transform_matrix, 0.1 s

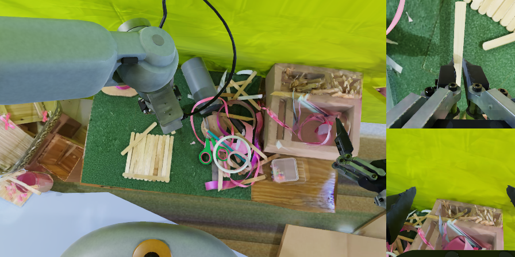R 419 -348 285, 94 22 -26, 22 -97 -2, 92. L 461 6 25, -1 0 -100, -49 87 0, 9. Camera 272 -83 757, 20 2 -98, 10 -100 0
right matrix: 0.256 0.224 0.940 0.419 0.039 -0.974 0.222 -0.348 0.966 -0.020 -0.259 0.285; gripper: 0.092
left matrix: -0.874 -0.486 -0.005 0.461 -0.486 0.874 -0.001 0.006 0.005 0.001 -1.000 0.025; gripper: 0.009

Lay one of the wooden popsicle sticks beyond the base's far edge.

left matrix: -0.874 -0.486 -0.005 0.462 -0.486 0.874 -0.007 0.004 0.008 -0.004 -1.000 0.019; gripper: 0.003
